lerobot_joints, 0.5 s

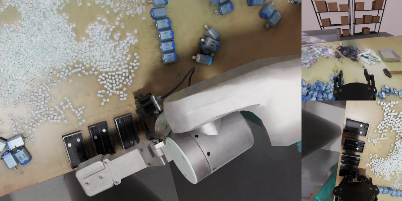R joints 88 25 -119 -124 73 66 -3, 208 -73 31, -1 0 -100, 98 20 -1, 12. L joints -11 16 -1 -116 -18 52 0, 570 232 254, 96 -13 -26, -14 -99 -1, 70. Camera 346 94 694, -16 -26 -95, -27 -91 30
{"right_j1.pos": 87.7, "right_j2.pos": 24.7, "right_j3.pos": -119.0, "right_j4.pos": -124.2, "right_j5.pos": 72.6, "right_j6.pos": 65.7, "right_j7.pos": -3.1, "right_grip.pos": 17, "left_j1.pos": -11.3, "left_j2.pos": 15.6, "left_j3.pos": -1.1, "left_j4.pos": -115.7, "left_j5.pos": -17.6, "left_j6.pos": 51.6, "left_j7.pos": -0.5, "left_grip.pos": 100}

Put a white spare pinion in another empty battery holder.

{"right_j1.pos": 94.6, "right_j2.pos": 28.4, "right_j3.pos": -126.8, "right_j4.pos": -126.6, "right_j5.pos": 74.5, "right_j6.pos": 59.3, "right_j7.pos": -3.7, "right_grip.pos": 18, "left_j1.pos": -11.3, "left_j2.pos": 15.6, "left_j3.pos": -1.1, "left_j4.pos": -115.7, "left_j5.pos": -17.6, "left_j6.pos": 51.6, "left_j7.pos": -0.5, "left_grip.pos": 100}
